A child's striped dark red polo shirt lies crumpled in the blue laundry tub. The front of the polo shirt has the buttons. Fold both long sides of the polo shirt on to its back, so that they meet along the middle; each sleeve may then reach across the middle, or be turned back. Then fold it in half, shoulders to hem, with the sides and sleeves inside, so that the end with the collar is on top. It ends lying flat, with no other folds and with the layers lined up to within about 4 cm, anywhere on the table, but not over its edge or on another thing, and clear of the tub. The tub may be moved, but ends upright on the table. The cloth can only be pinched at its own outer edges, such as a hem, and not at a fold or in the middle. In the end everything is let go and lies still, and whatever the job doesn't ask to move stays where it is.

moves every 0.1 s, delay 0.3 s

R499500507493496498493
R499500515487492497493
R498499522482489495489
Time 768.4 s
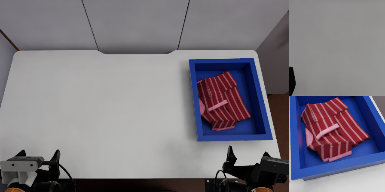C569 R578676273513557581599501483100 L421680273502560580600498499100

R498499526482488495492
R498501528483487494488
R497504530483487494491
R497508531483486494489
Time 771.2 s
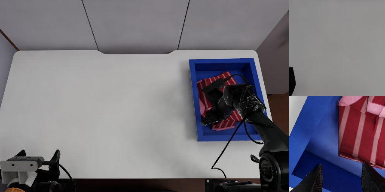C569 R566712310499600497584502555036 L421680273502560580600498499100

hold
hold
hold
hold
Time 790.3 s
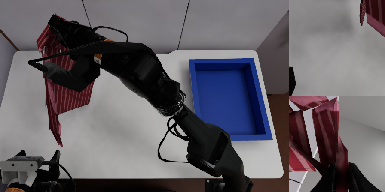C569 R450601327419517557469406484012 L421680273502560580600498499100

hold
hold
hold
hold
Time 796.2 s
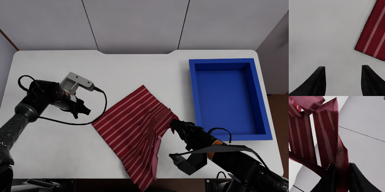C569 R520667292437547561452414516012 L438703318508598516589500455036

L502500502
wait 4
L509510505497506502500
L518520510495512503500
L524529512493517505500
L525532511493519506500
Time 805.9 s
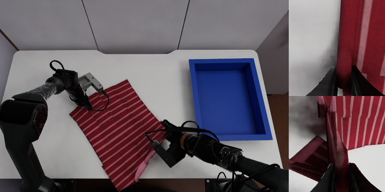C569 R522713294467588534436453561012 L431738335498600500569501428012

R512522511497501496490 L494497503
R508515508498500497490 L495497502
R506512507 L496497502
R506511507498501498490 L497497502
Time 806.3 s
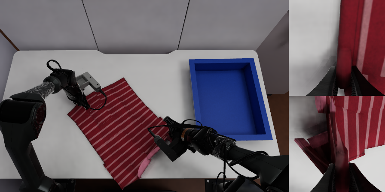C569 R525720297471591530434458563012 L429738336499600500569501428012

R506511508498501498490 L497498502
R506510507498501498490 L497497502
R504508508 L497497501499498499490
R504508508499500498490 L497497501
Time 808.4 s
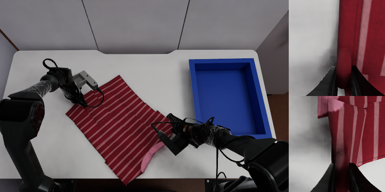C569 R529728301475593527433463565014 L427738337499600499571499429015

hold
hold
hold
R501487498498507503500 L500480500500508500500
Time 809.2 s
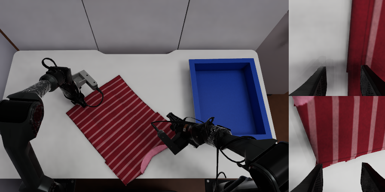C569 R529724302474592528439462569035 L427732337500600499566500425035

R499489503490518499500 L506480466507522501500
R498492504492513499500 L506491470505516501500
R494496507493511498500 L506498469504515501500
R491498511492511497500 L507502465503515501500
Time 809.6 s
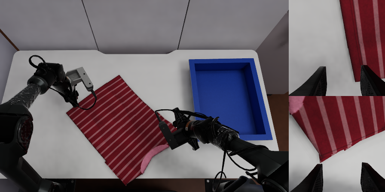C569 R530718302477594524457468585035 L427718333501600509547508412035

R489498515492512497500 L507504459503516501500
R493498511495508498500 L505504472502512501500
R490499513495509497500 L505507472501513501500
R486500518494510496500 L506510468501514501500
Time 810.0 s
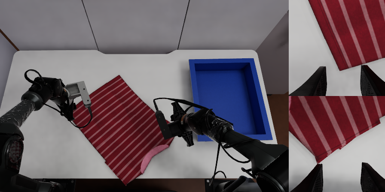C569 R527717306482597519470476592035 L428717321502599513532511406035

R483500521494512496500 L507512463500516501500
R480502524493515496500 L509513466498519502500
R477504526493518496500 L511513470497522502500
R478505523493521497500 L513512475496524502500
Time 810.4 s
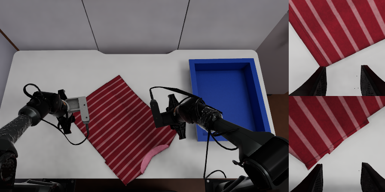C569 R523717312487598515480483596035 L429719310503599513517512402035

R480505519493522497500 L514512477496525502500
R483504515494522498500 L515511478496525502500
R485504512494522498500 L515510479497525503500
R486504511495522498500 L514509480497525503500
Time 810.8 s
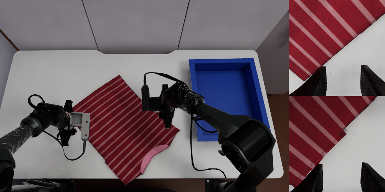C569 R515719321492599510503490600035 L432722302504600508492508401035

R486504510495522498500 L514509480497526503500
R486505509495522498500 L513509481497527503500
R486505508495522497500 L513509481497527503500
R487505507496522497500 L513509481497526504500
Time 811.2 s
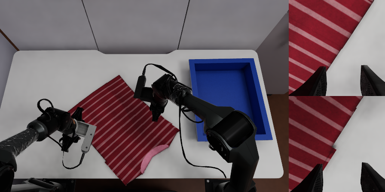C569 R511721326495600506525496597035 L437724296504600504469505405035

R488505506496521498500 L513510481497525504500
R492502504498514498500 L508509485497518503500
R494501503498512499500 L506508487497516503500
R493501502498512499500 L506508488497515503500
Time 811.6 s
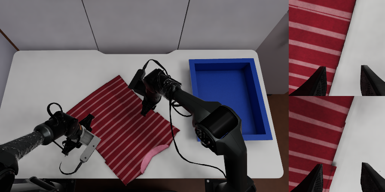C569 R505724330499600502552499586035 L443725291503600501441503419035

R493501502499511499500 L506508488498515503500
R494501501499510499500 L505507488498513503500
R496500500499506500500 L502506491498509503500
R495500501499507500500 L499506493498505502500
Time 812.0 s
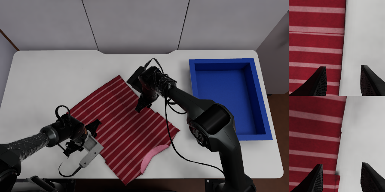C569 R504725331500600500563500577035 L446726288502600499429501429035

R494500501499509500500 L497506495498503502500
R493501502499512500500 L497505495498503502500
R494501501499511500500 L497505495498503502500
R495499499499507500500 L497505495499502502500
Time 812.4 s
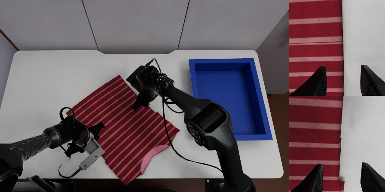C569 R502727332500600500570500571035 L447726287501600499425500433035

R497498498499503500500 L497504496
R497497498 L498503497
R498497498
R498497497
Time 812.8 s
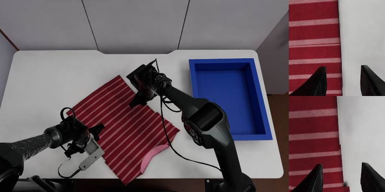C569 R501728333500600499577500564035 L446727286500600498424499435035

R498497498
R499498499
R499498500
hold
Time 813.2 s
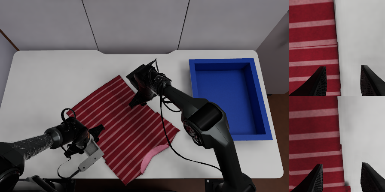C569 R501727333501600499577500564035 L446728286500600498423498436035

hold
R501513497500496500500 L505514503500498500500
R503528494500492500500 L509528506500495500500
R503529493500492500500 L509527507500495500500
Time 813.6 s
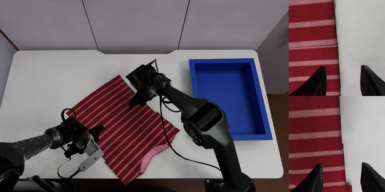C569 R501727333501600499577500564035 L446728286500600498424498435035

R502526495500494500500 L506519505501497499500
R501520497500496500500 L503513503
R501517499 L501511502
R501517499 L500511501
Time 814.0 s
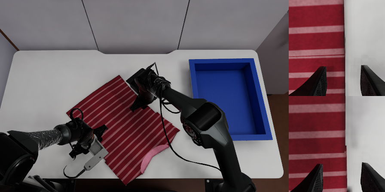C569 R502734331501600498573501568035 L448736287499600497427498432035

R502518498 L500511500
R502518498 L500512500
R502514498500499499465 L499509500500499500466
R502510498499499499465 L498509499499499501466
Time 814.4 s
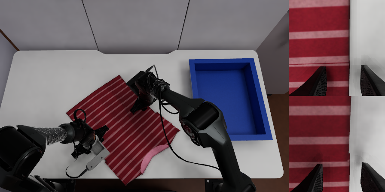C569 R501737331500600498572501569035 L449739287500600498426498432035

R504510497499499499480 L496506497498500502479
R504510497499499499489 L497506499499500501489
R504510497499499499489 L498506499499500500489
R504510497499499498489 L497507499499500501489
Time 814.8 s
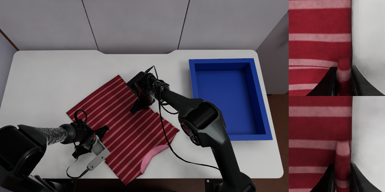C569 R501738331499600499572501569012 L449739287500600499427499432013

R503499496498499499490 L498507499
R501489495 L498507498
R501483494497500500490 L498507499
R500483496 L497507499
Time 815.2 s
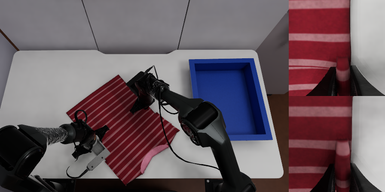C569 R501738331499600500572501569012 L449739287500600499427499432013

R497479498 L497507498
R495475501 L498507498
R494473502501500503490 L498507498
R493474502501500503490 L498507498
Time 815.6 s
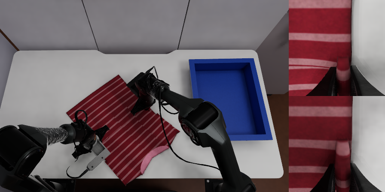C569 R502737329501600496572502570012 L449739287500600499427499432012

R493475502501499503490 L498507498
R493476502501499503490 L498507498
R493476502502499503490 L498507498
R494476502502500503490 L498507498
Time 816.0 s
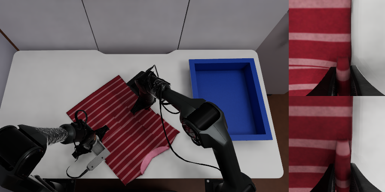C569 R502734329501600495572503569012 L449739287500600499427499432012

R494479503502500503490 L497507498
R494482503502500503490 L498507498
R494484503502500503490 L498507498
R495484504502500502490 L498507498
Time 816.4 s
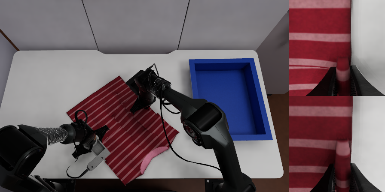C569 R501731329500600494572504570012 L449739288500600499427499432012

R495485504502499502490 L498507498
R495485504502499502490 L498507498
R496488503502500502490 L498507498
R497492502 L498507498
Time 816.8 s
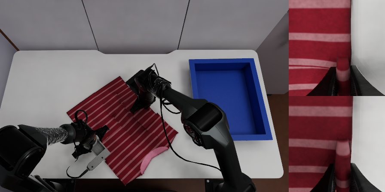C569 R501730329500600494572504569012 L449739288500600499427499432012

R499496501 L498507498
L498507498
L498507498
L498507498
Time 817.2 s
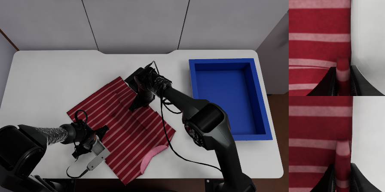C569 R500727329498600496571504570012 L449739288500600499427499432012

L498507498
L498507498
L498507498
L498506498
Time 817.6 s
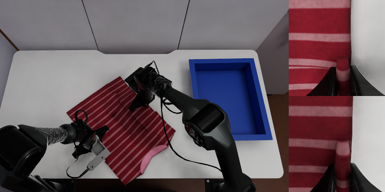C569 R500727329498600496571504570012 L449739288500600499427499432012

L498507498
L498507498
R497486498501500502490 L498507498
R494471496502500505490 L498507498
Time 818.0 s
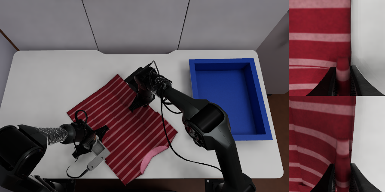C569 R500727329498600496571504570012 L449739288500600499427499432012

R491460494502501506490 L498507498
R494471494501501505490 L498507498
R488478488502500502490 L498507498
R481481482503499501490 L498507498
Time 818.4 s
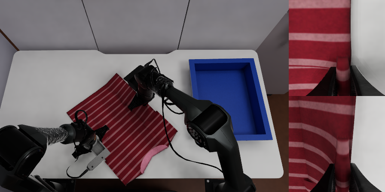C569 R498719329493600499572506570012 L449739288500600499427499432012

R481483481 L498507498
R477488480506499498490 L498507498
R475494479509500495490 L498507498
R481497486509501495490 L498507498
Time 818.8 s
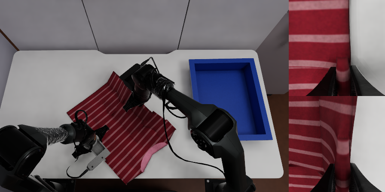C569 R492712324490600500571507570012 L449739288500600499427499432012

R482510489508501493490 L498507498
R484522491508501491490 L498507498
R489537494506502489490 L498507498
R493546494503501488490 L498507498
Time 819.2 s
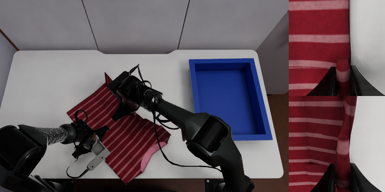C569 R485710317495600508570498571012 L449739288500600499427499432012

R498535499502501491490 L498507498
R500520502501500495490 L498507498
R500508503 L498507498
R501508503501500498524 L498507498
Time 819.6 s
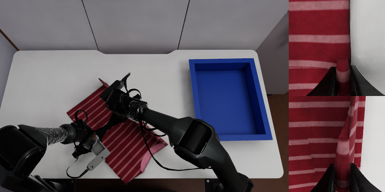C569 R481721314507599512570487570012 L449739288500600499427499432012

R502508502501500498524 L498507498
R502508502501500498517 L498507498
R501506502 L498507498
R500503501 L498507498
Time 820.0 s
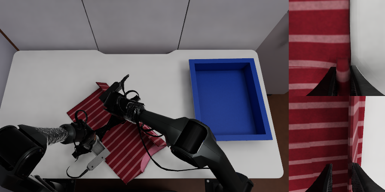C569 R481722314508599512571486569033 L449739288500600499427499432012

L498507498
L498506498
R504486505501499503500 L498507498
R510473509502499504500 L498507498
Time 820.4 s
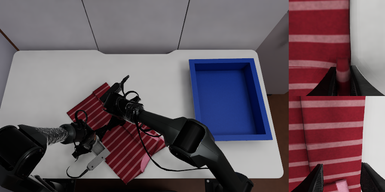C569 R482723314509599513570485569034 L449739288500600499427499432012

R515462513503499506500 L498507498
R512470510502499504500 L498507498
R521467513502501505500 L500486500499500499490
R531461515503502505500 L502465503501501498490
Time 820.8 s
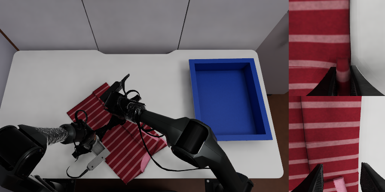C569 R483717316506599515570485570034 L449739288500600499427499432012

R541454517504504506500 L506447506501500497490
R546451519504505508500 L511438509501499497490
R550456518504506508500 L517438513501499497490
R553460516504507508500 L520440515501500497490
